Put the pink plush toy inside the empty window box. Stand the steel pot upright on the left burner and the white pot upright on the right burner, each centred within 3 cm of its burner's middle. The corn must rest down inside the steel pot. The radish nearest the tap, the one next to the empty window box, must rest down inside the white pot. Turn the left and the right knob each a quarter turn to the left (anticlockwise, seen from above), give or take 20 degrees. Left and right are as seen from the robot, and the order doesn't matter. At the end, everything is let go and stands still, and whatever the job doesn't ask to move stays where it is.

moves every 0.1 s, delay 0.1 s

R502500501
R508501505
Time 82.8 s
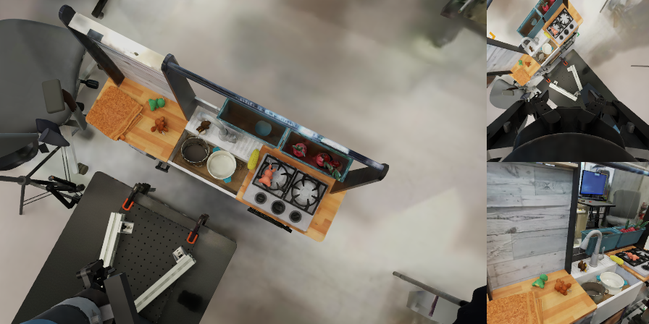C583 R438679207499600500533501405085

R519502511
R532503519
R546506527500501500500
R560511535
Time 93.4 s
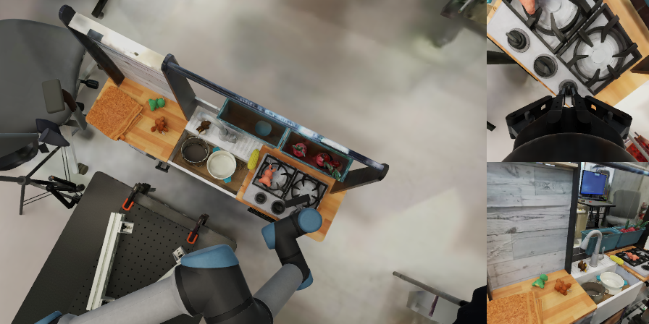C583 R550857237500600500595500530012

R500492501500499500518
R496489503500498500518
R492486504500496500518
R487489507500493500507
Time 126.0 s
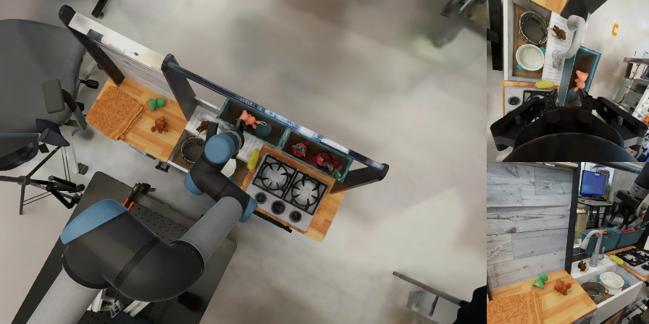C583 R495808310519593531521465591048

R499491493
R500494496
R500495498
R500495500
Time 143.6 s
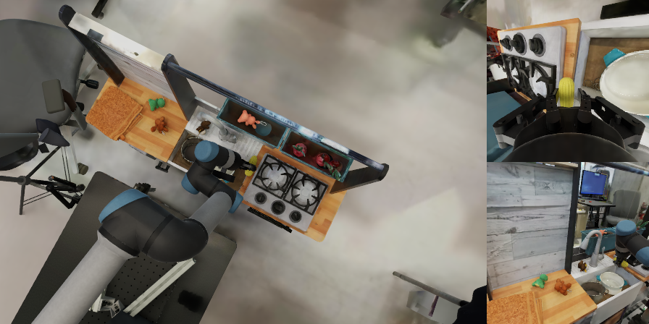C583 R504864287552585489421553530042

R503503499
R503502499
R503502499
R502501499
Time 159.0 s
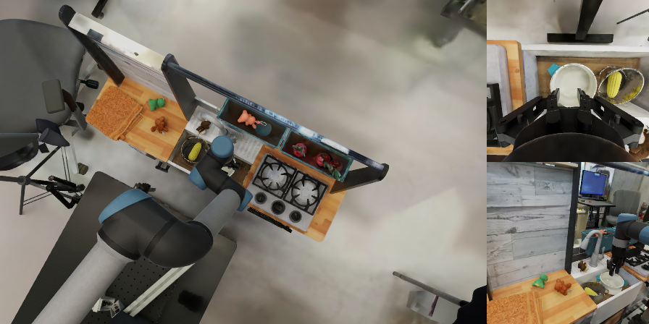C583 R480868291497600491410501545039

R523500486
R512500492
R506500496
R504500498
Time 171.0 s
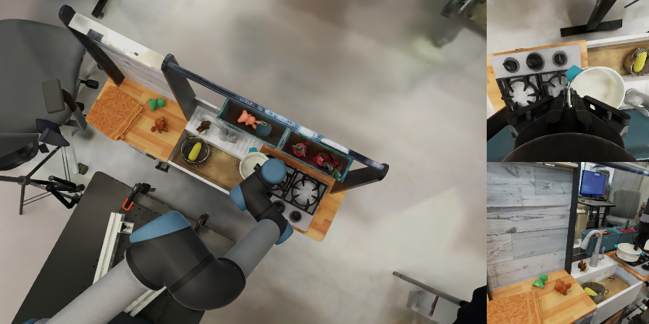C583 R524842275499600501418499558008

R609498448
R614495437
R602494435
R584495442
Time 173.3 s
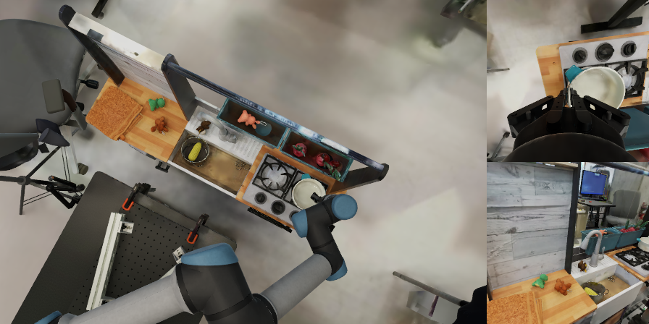C583 R571841250498600502418497558008

R500507504
R499507504
R499506504
R499506504
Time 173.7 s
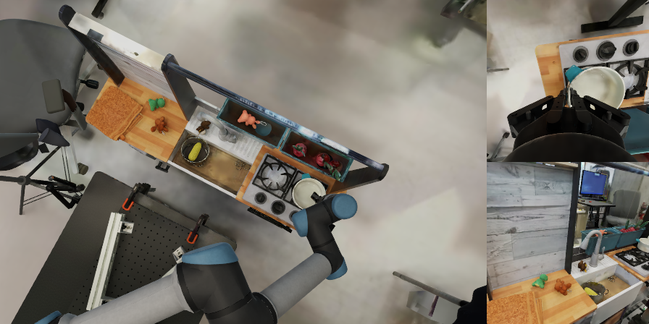C583 R572843250498600502418497558008

R499505504
R499505503
R499505503
R499504503
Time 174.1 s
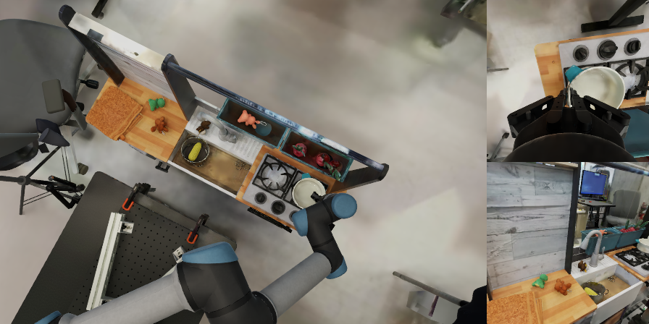C583 R572844250498600502418497558008

R499504503
R499504504
R499504504
R499504504
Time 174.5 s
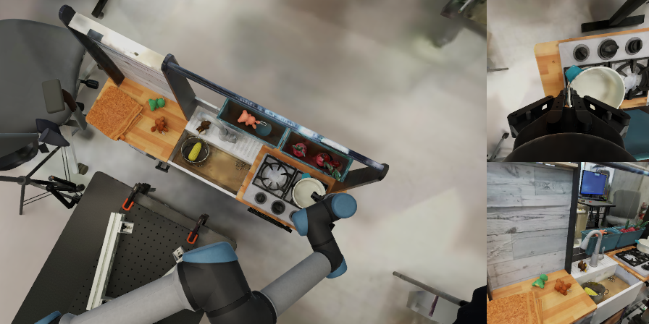C583 R572845251498600502418497558008

R499505504
R499504503
R499503503
R498502503
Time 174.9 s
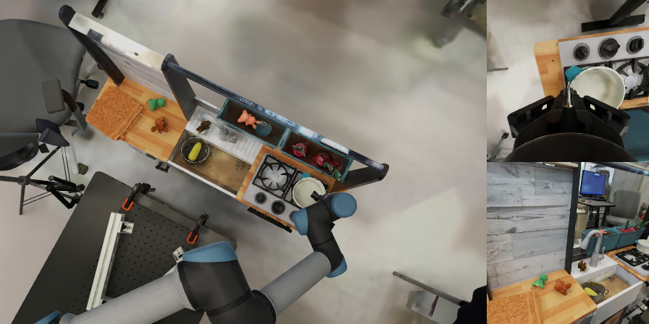C583 R572846251498600502418497558008

R498501503
R498501502
R498501502
R498501502
R498501502
R498501502
R498500502
R499500502
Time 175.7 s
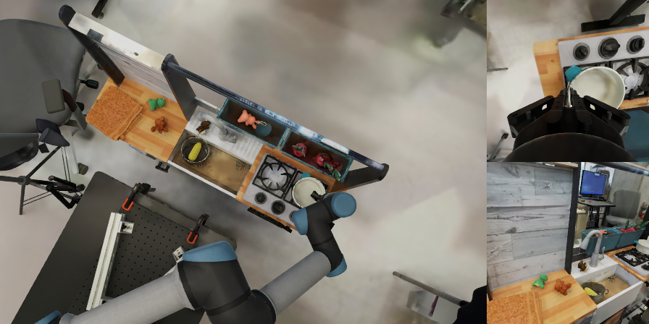C583 R572846251498600502418497558008

hold
hold
R500500500500500501540
R500499500500500501540
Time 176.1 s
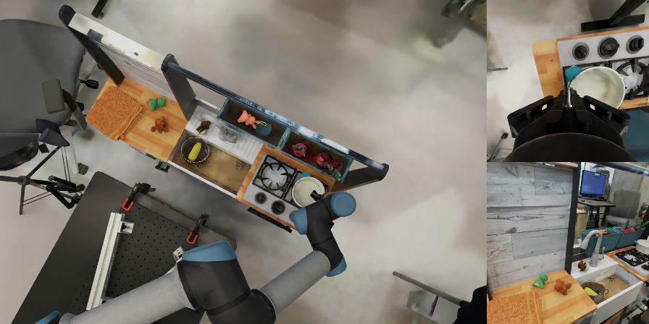C583 R572846252498600502418497558008

R500499500500500501540
R500499500500500500540
R499494498500500500540
R499488496500500500535
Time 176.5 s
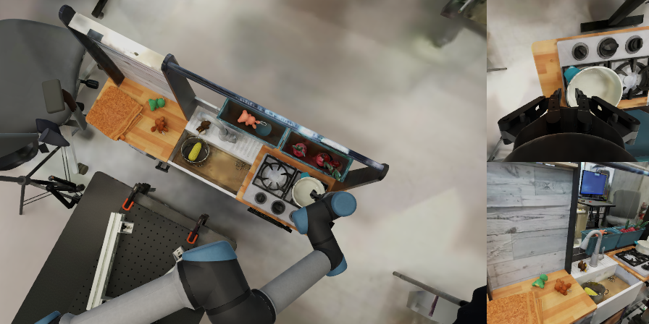C583 R572846252497600502418496558038

R498482494500500500521
R498477494500500500518
R499474493500500500512
R499473492
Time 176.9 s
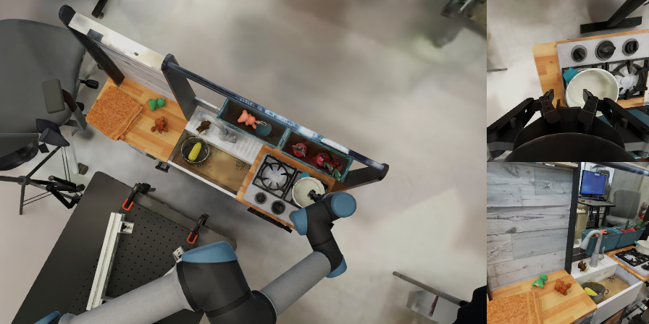C583 R571844251497600502418496558065

R499472492
R499472492
R500477493
R501482495
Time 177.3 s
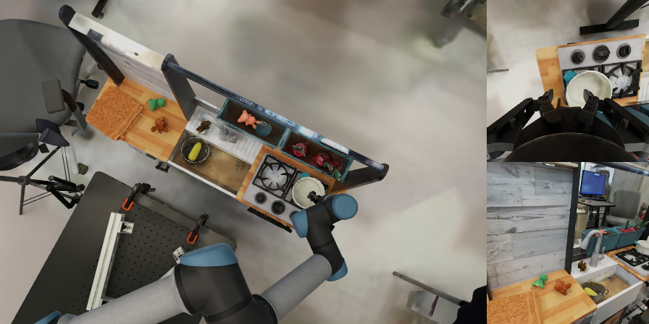C583 R570839250496600502418496558066

R502488496
R502491498
R503494498
R503495499
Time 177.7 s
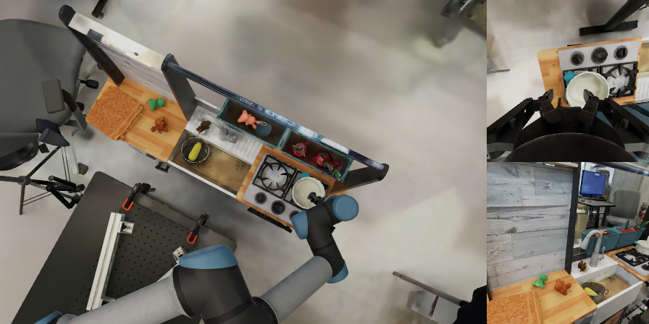C583 R570836249496600502418496558066

R502496499
R502497499
R502497499
R502498499
R502498499
R502498499
R502498500
R502498500
R502498500
R501498500
R501498500
R501498500
R501498500
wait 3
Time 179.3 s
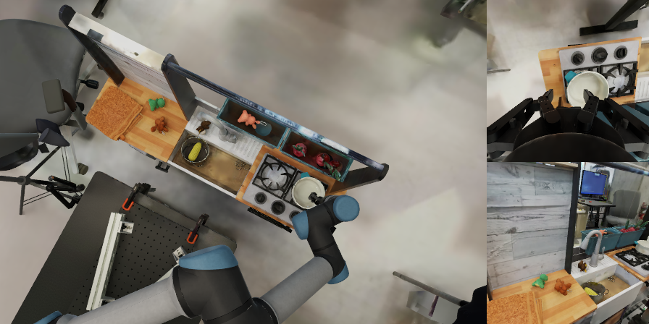C583 R570835249497600502418496558066

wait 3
R497498510502499498500
R487490538507498494500
R472477574513495488500
R452463609519493483500
R457467595517494486500
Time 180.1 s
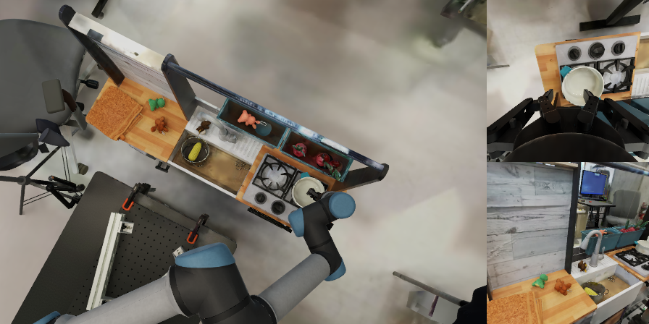C583 R568832256501600507417497556066

R444459605520492485500
R438457600520492486500
R442460587518492488500
R455470563513494492500
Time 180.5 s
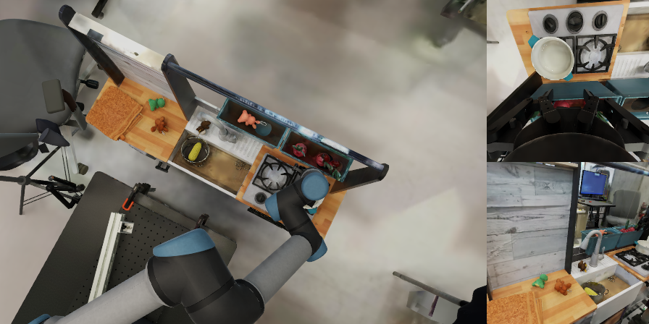C583 R556823280513596523414499551066

R470480540508496495500
R483489522505498498500
R491495511
R495498506
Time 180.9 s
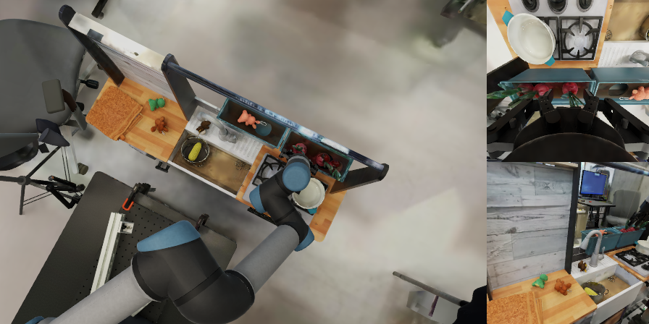C583 R548817292517593532412500547066

R496499504
R497500503
R498500502
R498500502
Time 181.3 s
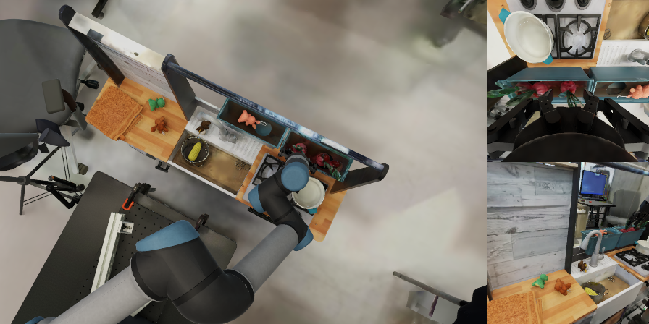C583 R547817293517593533412500547066

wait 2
R500505503500500500494
R502511506500500500494
R503516508500500500494
R504520509
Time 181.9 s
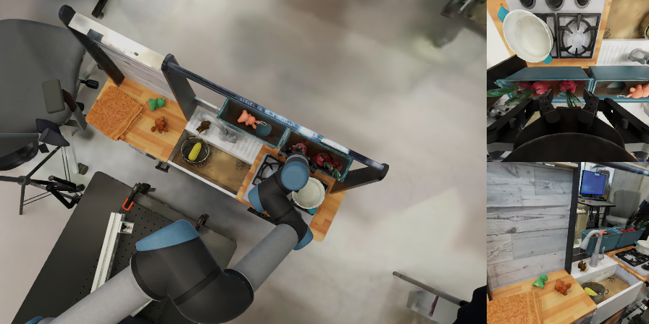C583 R547817294517593533412500547064

R504521508
R503521508
R503520506
R502519506
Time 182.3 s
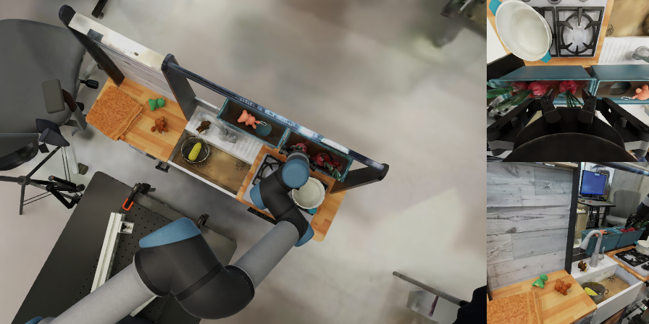C583 R548821296518592534412500547060

R502518505
R501517505
R501516504
R501515504
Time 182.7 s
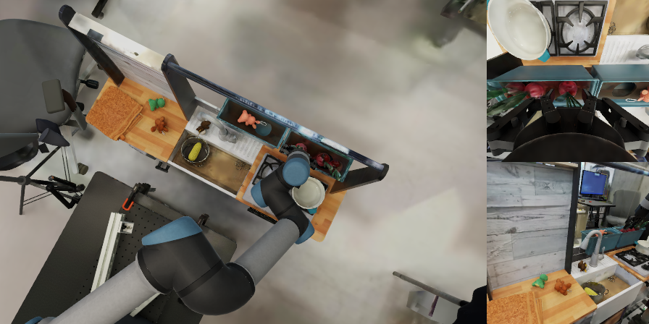C583 R549824297518592534412500547060

R501514503
R501513503
R500512503
R500512502
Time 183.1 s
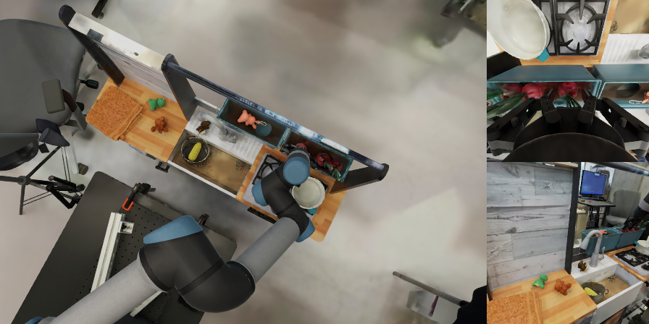C583 R550826299518592534412500547060

R500511502
R500511502
R500510501
R500510501
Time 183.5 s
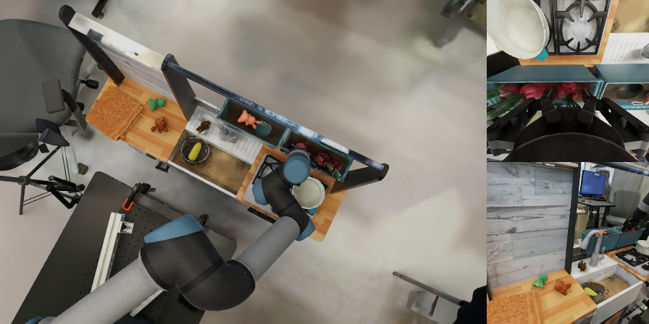C583 R550828299518592534412500547060

R499509501
R499509501
R499509501
R499509501
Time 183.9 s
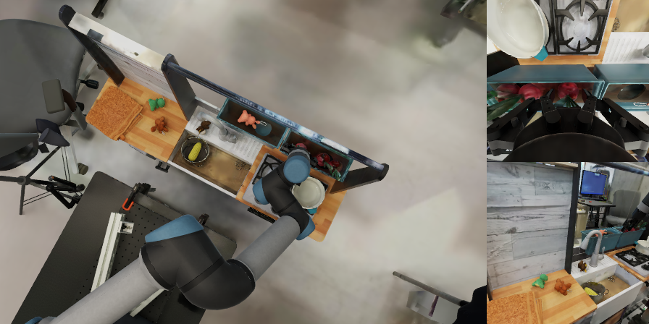C583 R550829300518592534412500547060

R499509501
R500509501
R500509501
R500509501
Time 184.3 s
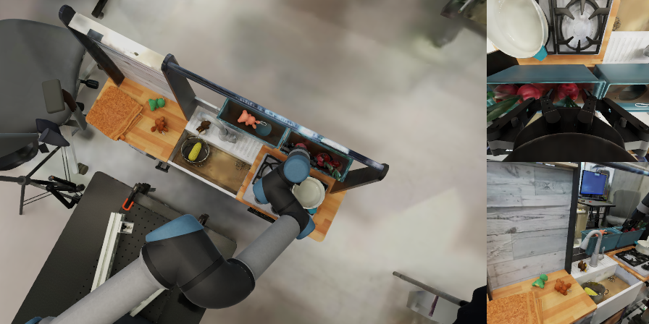C583 R550830300518592534412500547060

R499509501
R499508500
R498507500
R498506499
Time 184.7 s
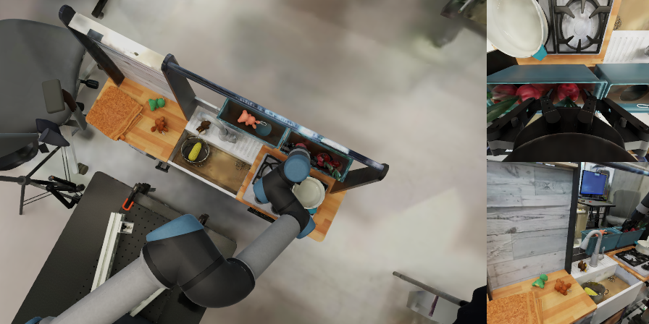C583 R551830301518592534412500547060

R498505499
R499505499
R499504499
R499504499
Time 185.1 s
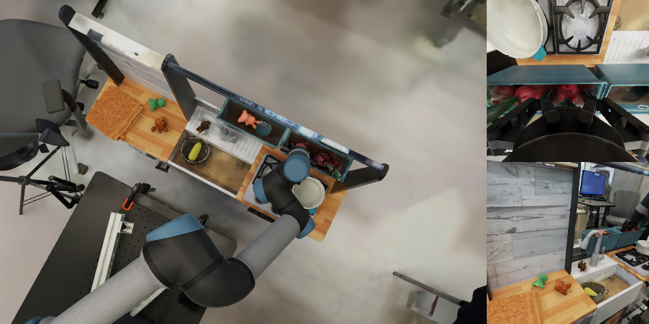C583 R551831300517593534412499547060

R499503499
R499503499
R499503499
R499503499
R499503499
R499503499
R499502500
R500502500
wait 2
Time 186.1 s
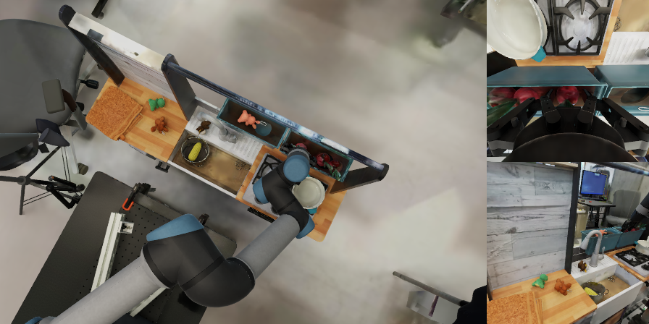C583 R550832300517593533412499547060

hold
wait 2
R500499500500500500460
R500499500500500500460
R500499500500500500460
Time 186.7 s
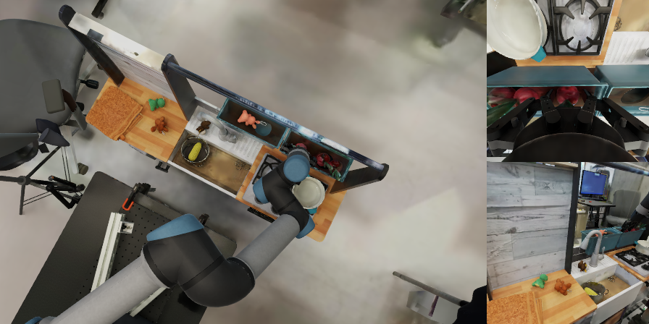C583 R550832300517593533412499547060

hold
R500499500500500500460
R500498499500500500463
R499496498500500500463
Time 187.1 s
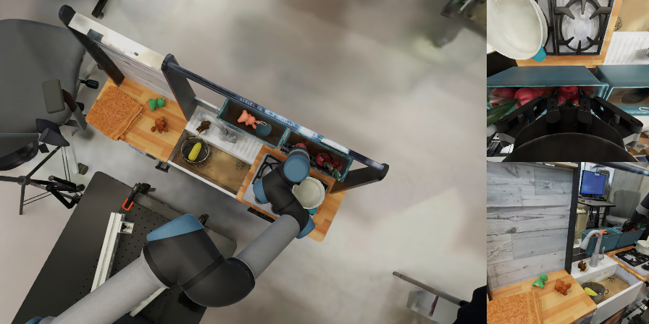C583 R550832300517593533412500547038

R499496498500500500463
R499497498
R500497499
R500497499
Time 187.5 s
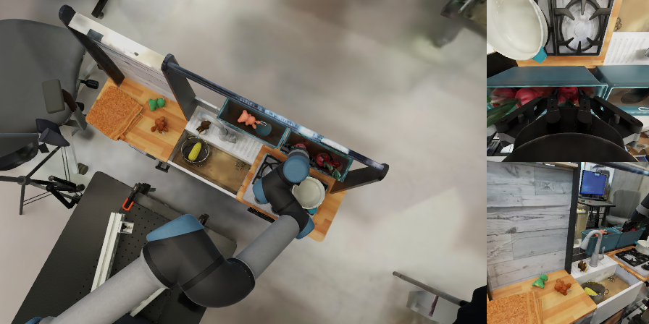C583 R550832300518593533412500547038

R500498499
R500492499
R499486498
R499480498
R499476498
R500473498
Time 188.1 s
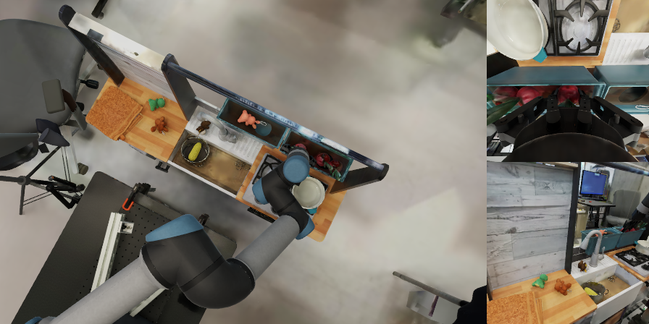C583 R550830299517593533412500547038

R500472498
R501471498
R501477498
R501477497
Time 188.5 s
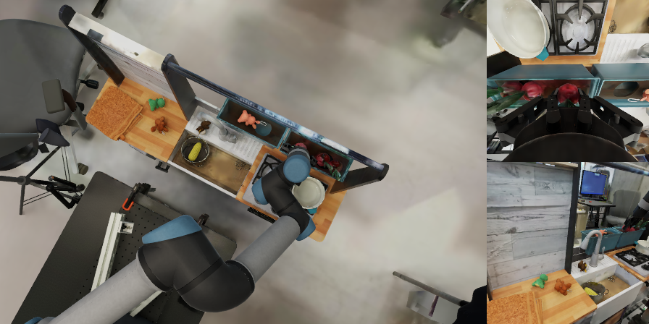C583 R549824299517593533412500547038

R500477496
R499477493
R498477490
R497478486
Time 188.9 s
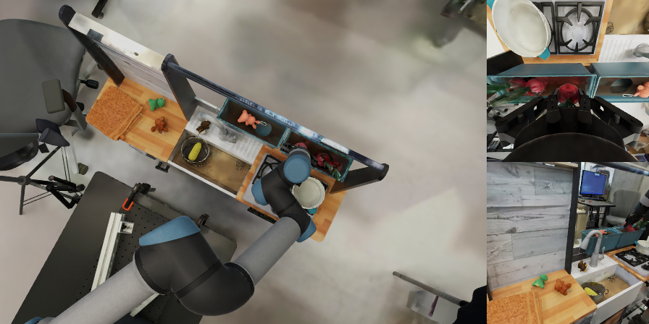C583 R549820298517593533412500547038

R496479484
R496480482
R495480482
R495480481
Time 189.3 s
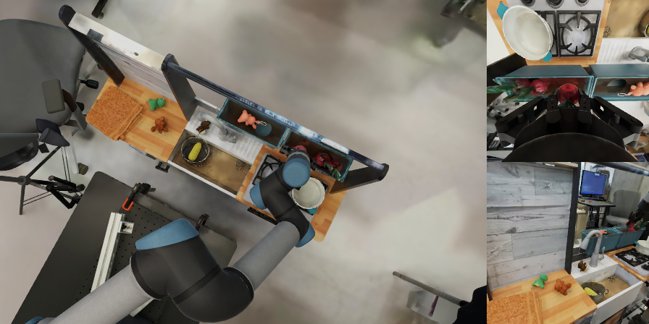C583 R548816295517593533412500547038

R495480481
R495480481
R497484485
R498488490
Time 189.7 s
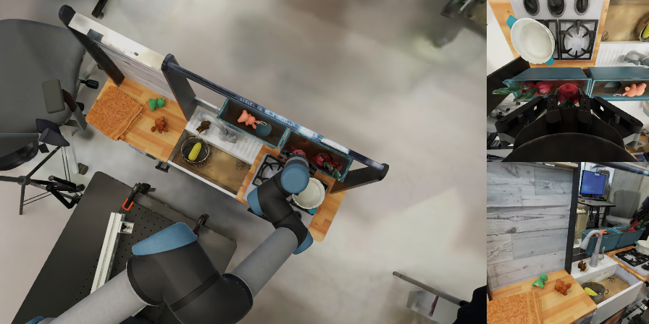C583 R546812290517593533412499547038

R500491494
R501493497
R502495498
R502497499
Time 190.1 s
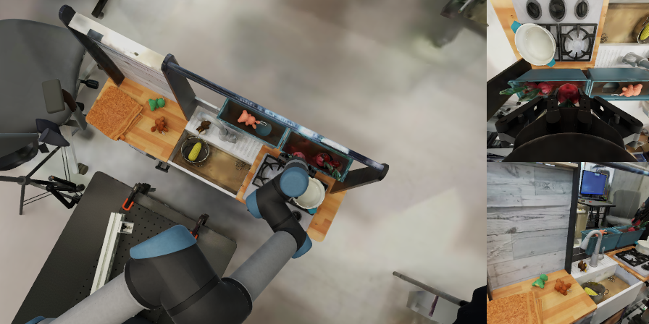C583 R545810288517593533412500547038

hold
hold
hold
hold
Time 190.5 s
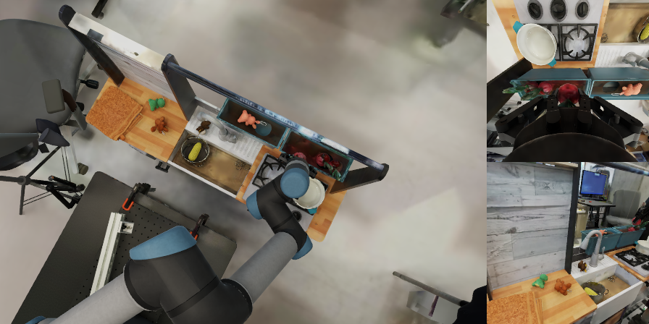C583 R546809288518593533412500547038

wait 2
R499502501
R499502501
R498502500
R498502500
R517528474494500502490
R547576422485500507490
R546574424485500507490
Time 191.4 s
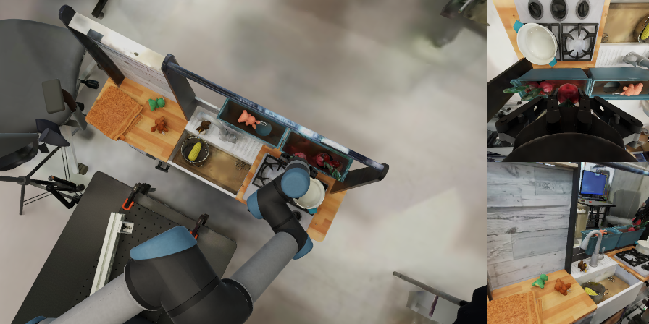C583 R547811287517593532412500547038

R551588405483500510490
R536565428487500508490
R523545449491500506490
R513526469495500503490
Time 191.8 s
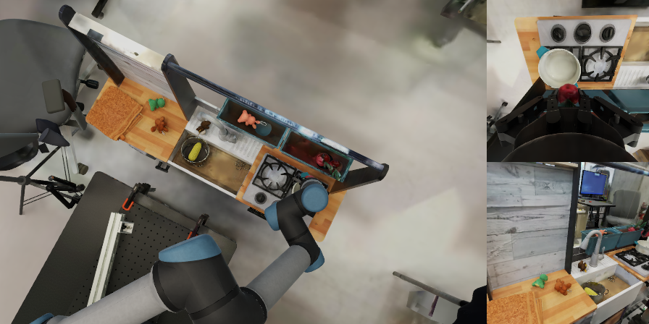C583 R559829267511597520412500547038

R506514484
R502507492
R501504495
R500503497
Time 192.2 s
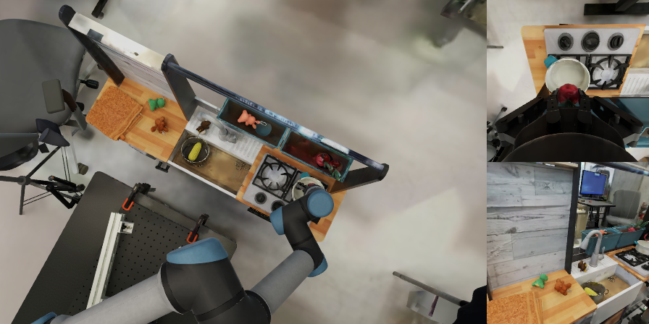C583 R561834262509598517412500547038

R500502498
R500502498
R500502498
R500501498
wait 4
R499506500
R499512500
R499517500
R500519500
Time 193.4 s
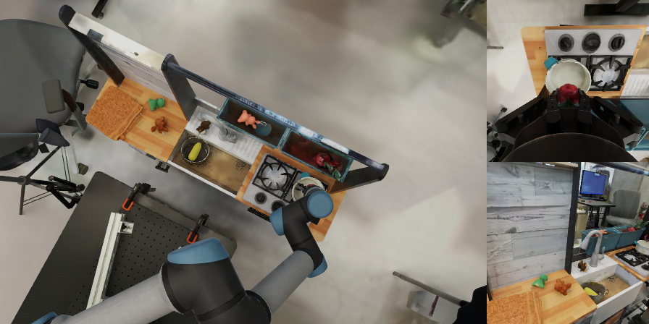C583 R561835262509598517412500547038

R501519500
R501518500
R501515501
R501513501
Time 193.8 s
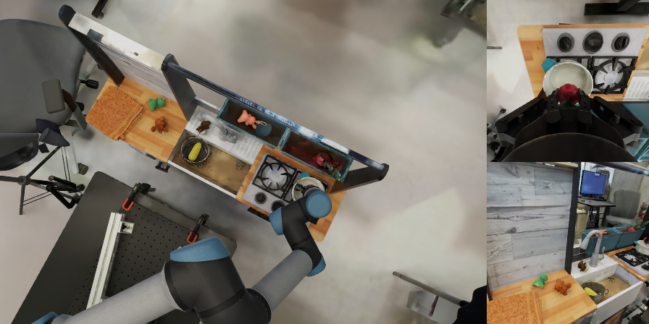C583 R561840261509598517412500547038

R501512501
R501511501
R501510501
R501510501
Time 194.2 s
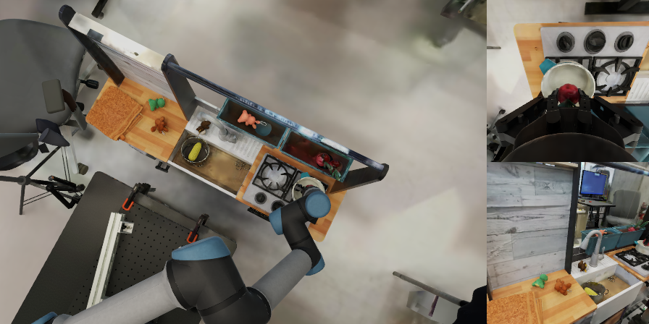C583 R561843261509598517412500547038

R501509501
R501508501
R501507501
R501506501
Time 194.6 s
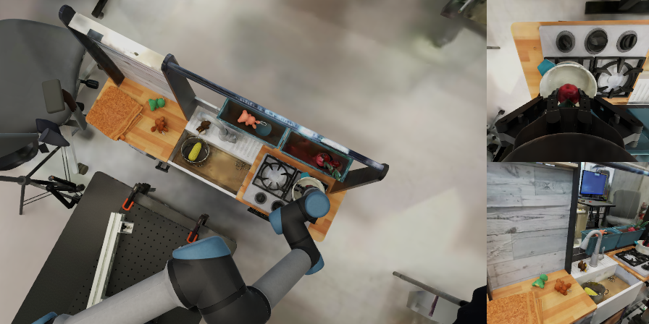C583 R561845261509598517412500547038

R501506501
R501505501
R500505501
R500504500
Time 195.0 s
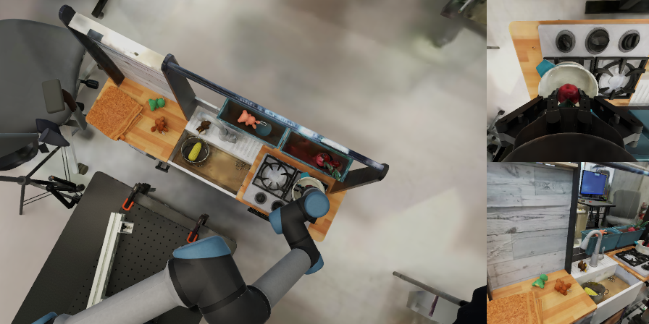C583 R561847261509598517412500547038

R500504500
R501504501
R501504501
R501503501
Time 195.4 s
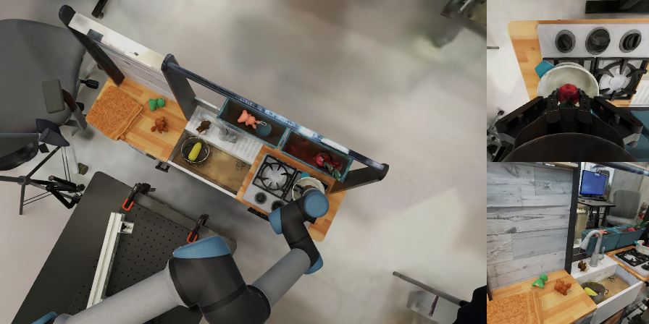C583 R561848261509598517412500547038

R501503501
R501503501
R501504501
R501504501
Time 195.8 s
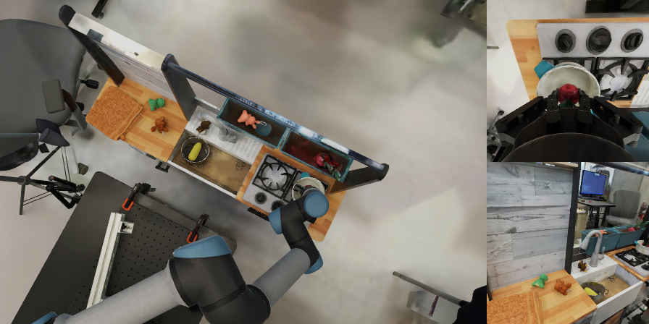C583 R561849261509598517412500547038

R500503500
hold
hold
hold
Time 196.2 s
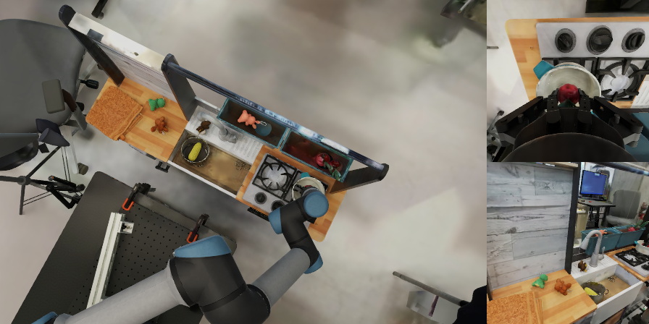C583 R561850261509598517412500547038

hold
R500500501500500500518
R500500501500500500518
R500499501500500500518
R500499501500500500518
